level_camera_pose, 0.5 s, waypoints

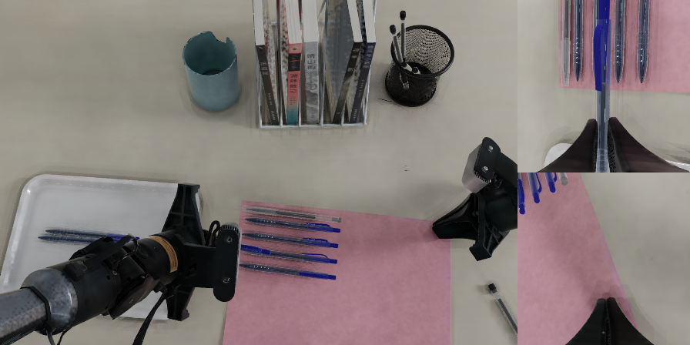R 239 839 283, -69 72 -4, 41 44 80, 0. L -83 794 249, 35 84 42, -10 48 -87, 8. Camera 853, -2 92 40, 100 2 0
R560710321431572496541544580000 L479699312535584542490548413008

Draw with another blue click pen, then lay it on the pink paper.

R560711321432573495542544580000 L485696314541580544497550413000
